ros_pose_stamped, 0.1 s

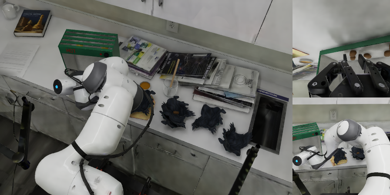R 602 405 38, 73 -10 -68, 13 99 -1, 35. Camera -135 -285 1227, 52 28 -80, 47 -88 0
pose: {position: {x: 0.6022, y: 0.4052, z: 0.0382}, orientation: {x: 0.059, y: 0.914, z: -0.030, w: 0.401}}
gripper: {position: 0.0346}

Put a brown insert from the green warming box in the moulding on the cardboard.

pose: {position: {x: 0.6076, y: 0.4079, z: 0.0310}, orientation: {x: 0.055, y: 0.912, z: -0.025, w: 0.406}}
gripper: {position: 0.0354}
